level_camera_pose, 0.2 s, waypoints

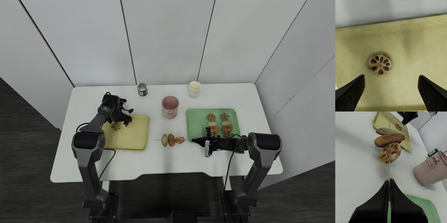R 157 968 392, -87 39 29, 0 -60 80, 1. L -251 965 491, -5 100 1, 98 5 -20, 82. Camera 1034, 1 86 50, 100 -2 0
R539742348413539529500440580001 L437741373495600501598505480082

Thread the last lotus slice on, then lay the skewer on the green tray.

R539742348413539529500441581000 L432743374498600499600502496084
